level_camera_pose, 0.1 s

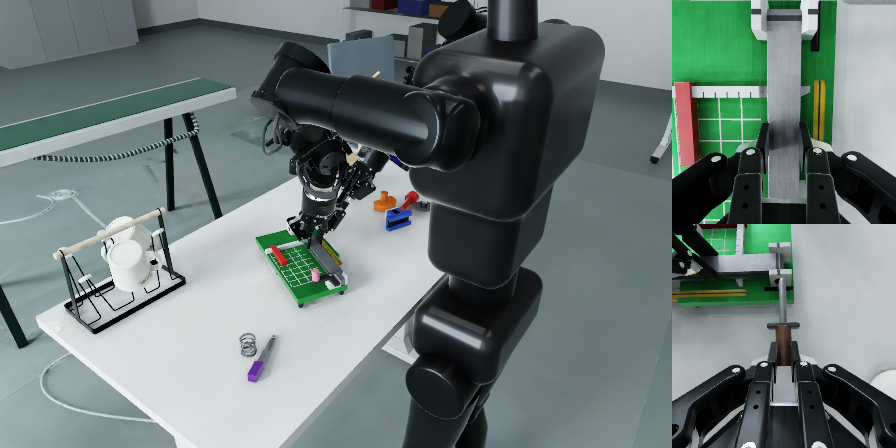R 14 626 1139, -55 80 -26, -42 0 91, 16. L -54 648 997, -13 96 26, 89 0 45, 27. Camera 704, 0 52 86, 100 0 0
R504656535445580474458500591016 L486662499487596526589500545027

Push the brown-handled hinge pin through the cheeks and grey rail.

R502659534446580474457500590000
